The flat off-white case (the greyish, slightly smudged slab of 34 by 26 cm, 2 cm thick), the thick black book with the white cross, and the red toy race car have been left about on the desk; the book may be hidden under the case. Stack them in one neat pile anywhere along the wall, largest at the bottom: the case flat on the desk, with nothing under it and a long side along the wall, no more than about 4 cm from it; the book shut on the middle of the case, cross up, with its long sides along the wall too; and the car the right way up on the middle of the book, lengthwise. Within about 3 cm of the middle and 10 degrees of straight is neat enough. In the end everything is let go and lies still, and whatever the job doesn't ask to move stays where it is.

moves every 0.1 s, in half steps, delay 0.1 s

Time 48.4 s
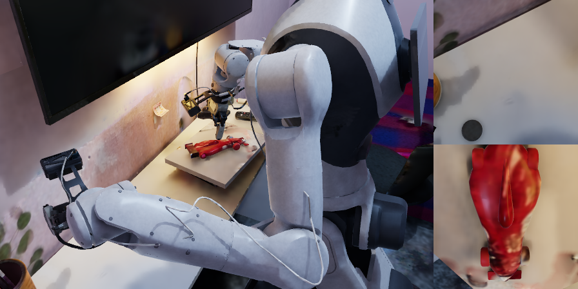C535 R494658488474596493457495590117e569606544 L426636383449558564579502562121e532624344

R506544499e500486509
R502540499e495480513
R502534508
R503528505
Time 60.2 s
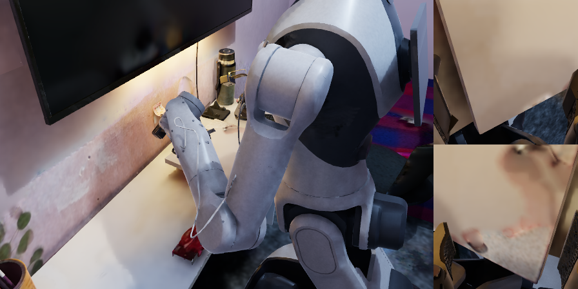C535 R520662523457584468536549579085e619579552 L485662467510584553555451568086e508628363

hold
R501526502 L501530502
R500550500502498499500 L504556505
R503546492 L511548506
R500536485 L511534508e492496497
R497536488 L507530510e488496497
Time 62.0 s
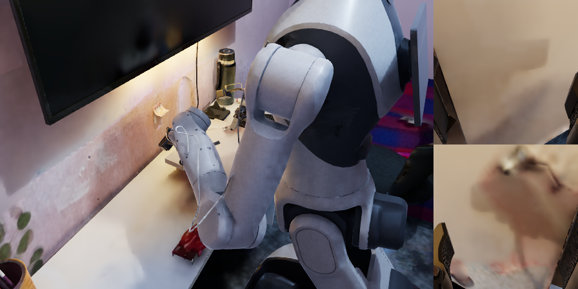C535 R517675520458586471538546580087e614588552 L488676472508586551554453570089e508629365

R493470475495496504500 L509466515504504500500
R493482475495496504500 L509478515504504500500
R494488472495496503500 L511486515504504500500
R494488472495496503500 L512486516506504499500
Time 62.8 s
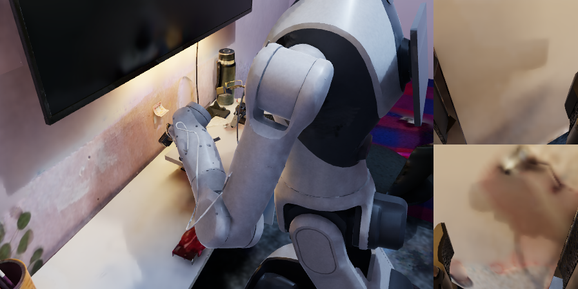C535 R517672520458586471538545580088e615587552 L488673472508586551555454570089e507628365

R491490471494496505500 L511486515
R493490470493494503500 L511486515
R493488470495494503500 L511486515
R491488471495496503507 L511486515
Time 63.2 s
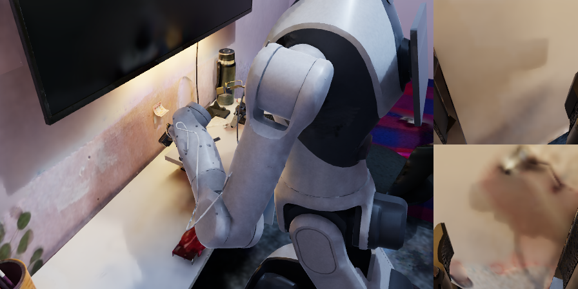C535 R517672520458586471538546580088e615587552 L488673472508586551555454570089e507628365

R491488471494496505500 L511486515
R491488471494494505500 L511486515
R494490472493494503500 L511486515
R493490470493494503500 L511486515
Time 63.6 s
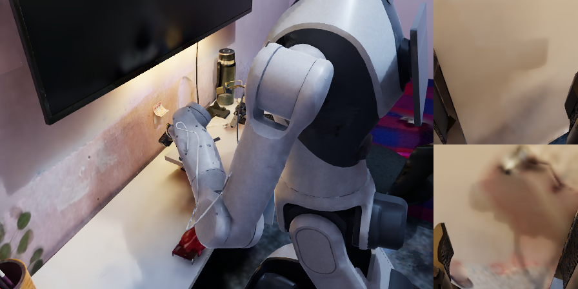C535 R517672520458586471538546580088e615587552 L488673472508586551555454570089e507628365

R491488471495496504500 L511486515
R492488473495496504500 L511486515
R492488473493494503500 L513486514
R494490472493494503500 L513486514
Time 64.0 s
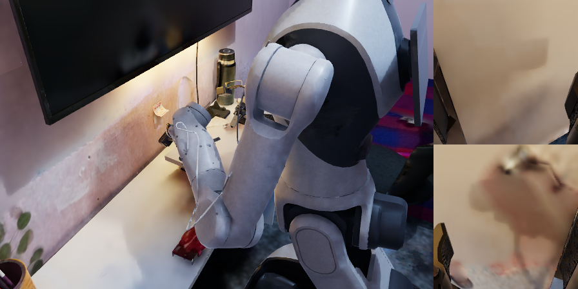C535 R517672520458586471539545580088e615587552 L488673472508586551555454570089e507628365

R492490473495496504500 L511486515
R491488471495496504500 L511484515
R493490470495494503500 L513486514
R494490472493494503500 L513486514
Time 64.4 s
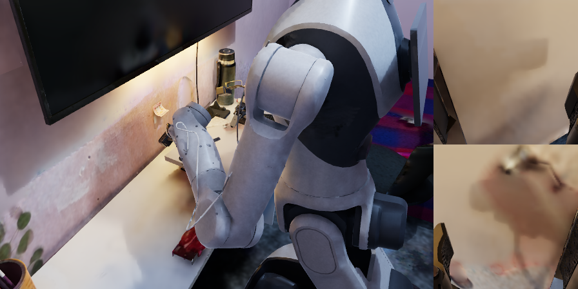C535 R517672520458586472538545580088e615587552 L488673472508586551555454570089e507628365

R492490473493496503500 L513486514
R492490473493496503500 L511486515
R491490471494496505500 L511486515
R491490471495496504500 L513486514
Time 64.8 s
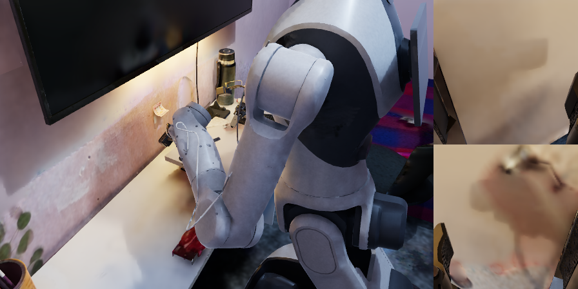C535 R517672520458586471538546580088e615587552 L488673472508586551555454570089e507628365

R494488472495494503500 L513486514
R494488472493494503500 L513486514
R491490471493496503500 L511486515
R492490473493496503500 L511486515
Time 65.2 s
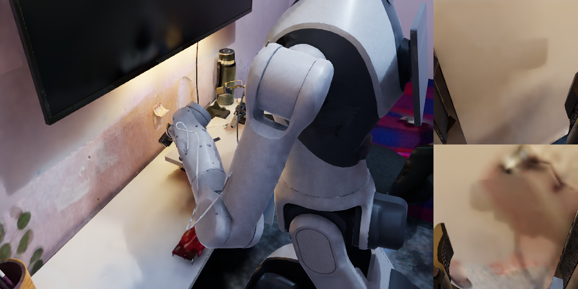C535 R517672520458586471538546580088e614587552 L488673472508586551555454570089e507628365

R470482454493494503500 L493478494504500498500
R446474437495492504500 L473470475
R430474425494490507500 L459472464504498498500
R432478421494490505500 L460480461504498498500
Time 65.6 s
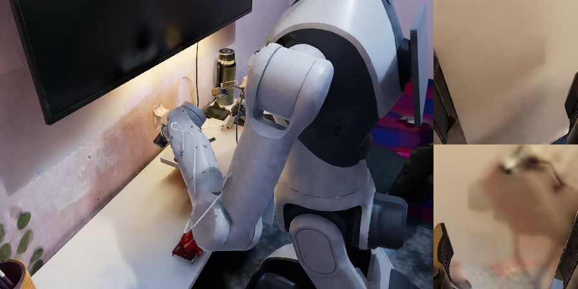C535 R512671516459586471538545581088e610592552 L483671468508586551554454570089e505627362

R444484427493490503500 L470484470504498500500
R446488426493490503500 L470486470e488482466
R443490421493490503500 L469486466505500497500e487478462
R444490418494490505500 L465486463504498498500
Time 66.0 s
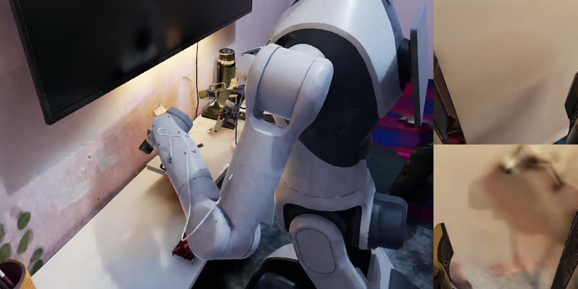C535 R501670507459586470536546582088e600601550 L474670458506586551552454572089e504624355

R445488420494490505500e439550473 L466488465
R443490416493490503500e435548469 L465488463505498497500
R442486419493490503500 L466488465
R442486419493488503500 L466488465504498500500
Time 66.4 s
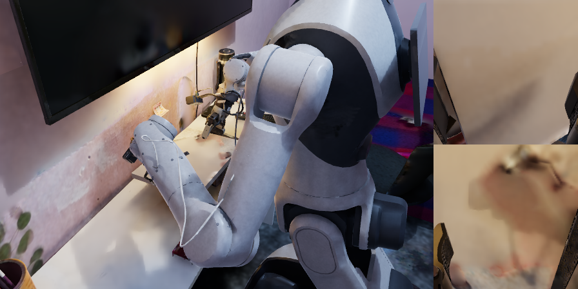C535 R490670498459586469533546582088e589609546 L465670448504586551550454574089e503620348

R444488418495488503500 L465490463
R447488419495490503500 L469490466505500497500e490476474
R449488418495490503500 L468490464505498497500e490476474
R448488416495490503500 L467490462
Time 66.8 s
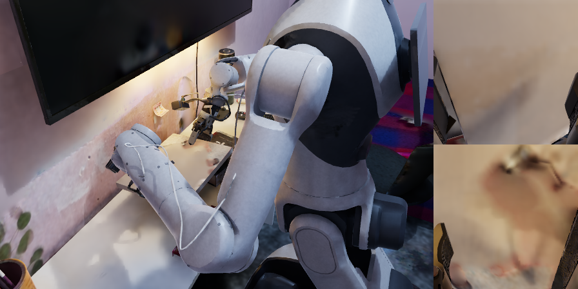C535 R480670488460586467531546583088e577613541 L456670438503586551548454575089e502615342

R450488417495490503500e439522455 L469490466504500498500
R456488415495490503500e444524451 L472490463
R455486408493492503500 L473492457
R459486411495494503500 L475494461505500497500
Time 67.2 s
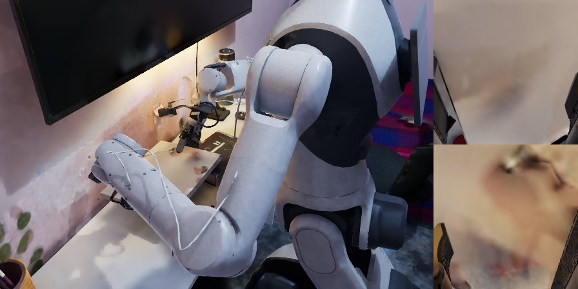C535 R471671477461586466529547584088e566616533 L448670427502586551547455576089e501611338

R462488409495494504500 L479494459
R464490404495492504500 L479494455
R469490409495492503500 L481496460
R470498412496494502500 L483506464e495480485
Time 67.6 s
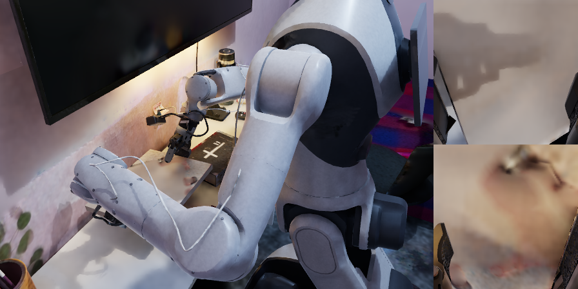C535 R463672465461585465529547583088e557619525 L441670415502586551546454576090e501608334

R471506414497494504500 L484514466506502499500e494482487
R484502432495494504500e480514452 L494512483
R492510449495494503500e493516461 L504520500
R493520457495494503500 L504526509505504497500
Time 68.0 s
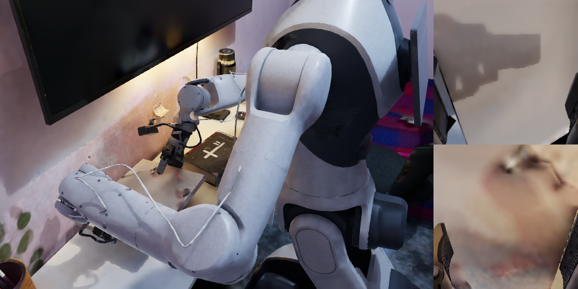C535 R459675457461585466528547584088e552620517 L436674406501586551546455576090e501605332

R493518461495494503500 L506526513505504497500
R496512467495494503500 L507520519506502499500
R496508469496496502500 L508516523506502499500
R498504468497496504500 L509512524506504499500
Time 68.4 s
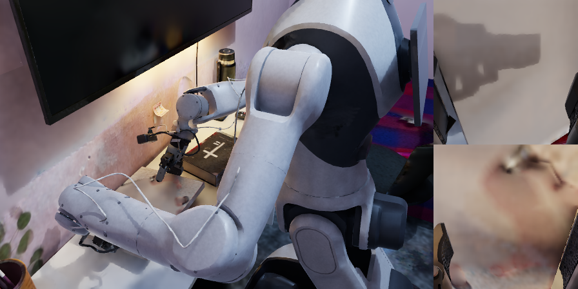C535 R458682455462585465529547583088e552622514 L436681404502586550546455577090e501606333

R496500469495494504500 L507508525506504499500
R499498470495494504500 L510504526506504499500
R497496470495494504500 L510502526506504499500
R496496469495494503500 L510504526506504499500
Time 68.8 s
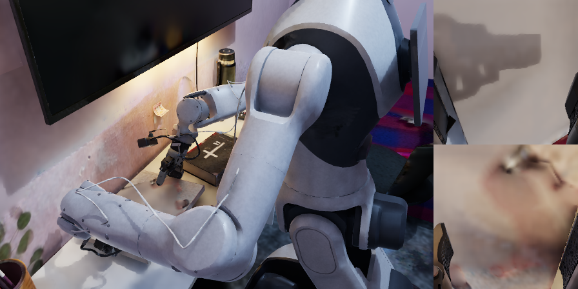C535 R458685455461585465529547584088e552623512 L436684404502587550546455577090e501608334

R496496469496494502500 L510504526508502498500
R498494468497494504500 L510502526508502498500
R498490468495494504500e501508484 L510498526506504499500
R498486468495494504500e501506484 L510494526506504499500
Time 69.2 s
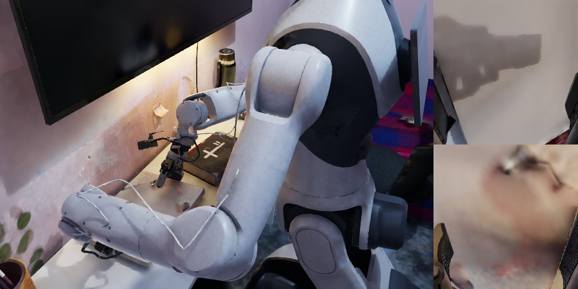C535 R458687455462586466528546584088e552623512 L436686404501587550546455577090e501608335

R498484468495496503500 L510492526508504498500
R496482469495496503500 L510492526508504498500
R496482469495496503500 L508490527506504499500
R496482469495496503500 L509490529506504499500
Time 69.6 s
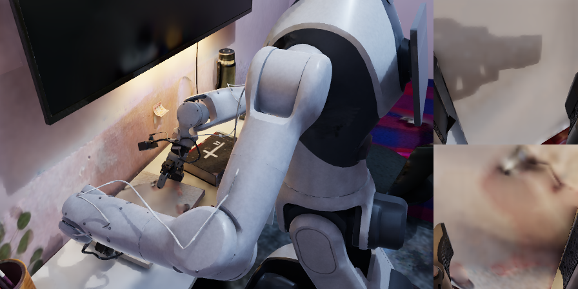C535 R458687455462586466528546584088e553624511 L436686404501587550546455577090e501608335

R496482469495496503500 L510490526508504498500
R496482469495494503500 L510490526508504498500
R496482469495494503500 L511490528508504498500
R495482469494494505500 L511490528506502499500
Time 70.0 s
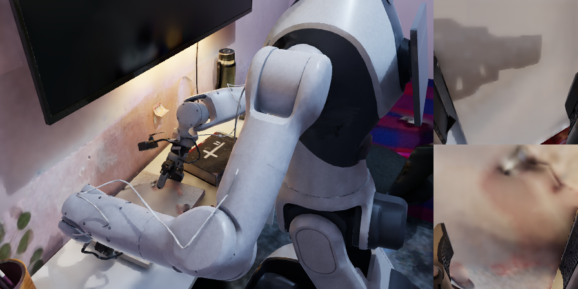C535 R458687455462586466529546584088e553624510 L436686404502587550546455577090e501608335

R495480469494496505500 L510490526506502499500
R495480471495496504500 L511490528508504498500
R496480469495494503500 L511490528508504498500
R496480469495494503500 L510490526508504498500
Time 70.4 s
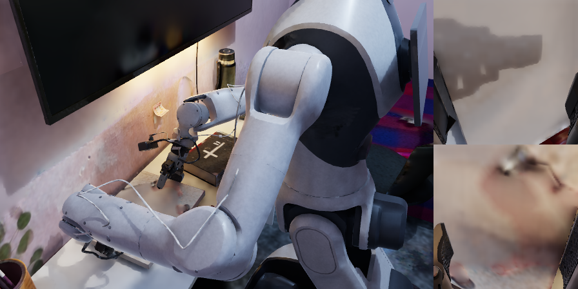C535 R458688455462586466529546584088e553624510 L436686404501587550546455577090e501608335

R495480469495494504500 L510490526508504498500
R495480469495496504500 L510490526508504498500
R495480469495496504500 L510490526508504498500
R500488487497496504500 L503498507502502499500
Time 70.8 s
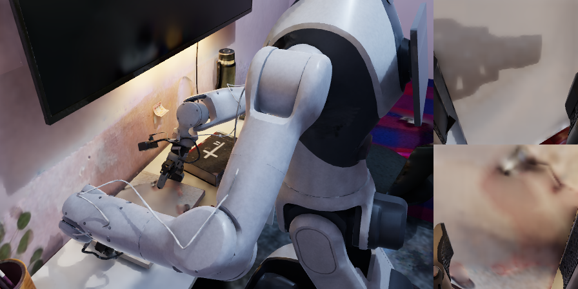C535 R458688455462586466529546584088e553624511 L436686404501587550546455577090e501608335

R504496505501498502500 L496504491498498501500
R506478508 L494488487
R506462508 L491472485
R509440514500500500514 L498456496
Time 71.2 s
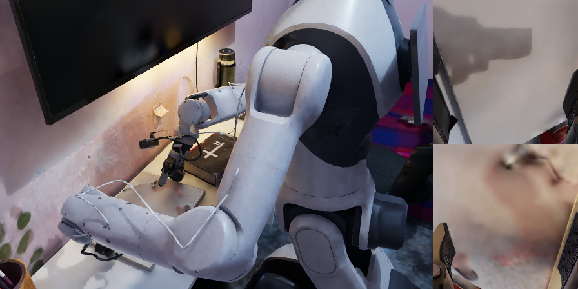C535 R459685456462586465528547584085e554624513 L436685402501587549546455577086e501607334

R511426519 L508448512503502501514
R523432536501502506495 L528452542505506502500
R539446550502504508488e553506544 L542462562504506503495
R564474572501506506491e586516546 L560478587506510504488
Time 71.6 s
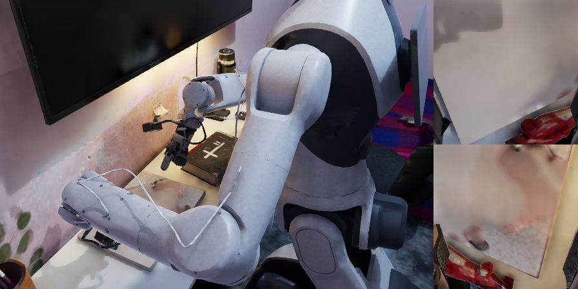C535 R463672461460585466528547584090e558622520 L439676407501586550547455576096e502605332

R577490581499506507500 L569490600508512503491
R590504593501508506500 L578494607509512500500
R592506594501508506500 L573490609510510502500e517546536
R592508594501508506500 L571488610509510505500e518548543
